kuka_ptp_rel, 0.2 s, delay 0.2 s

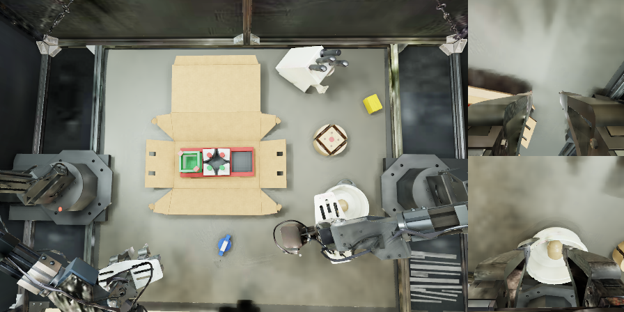R joints 16 -2 34 -2 67 4, -75 -213 85, 4 -15 -99, 97 25 0, 41. L joints -44 -2 28 9 79 31, -150 251 121, 24 7 -97, -27 96 0, 29. Camera 4 4 860, 10 3 -99, 2 -100 -3

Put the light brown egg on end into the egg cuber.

R: PTP_REL {A1 -0.61, A2 -1.76, A3 1.86, A4 -0.11, A5 -0.12, A6 -0.57}
R: GRIP(42.5)
L: GRIP(28.0)
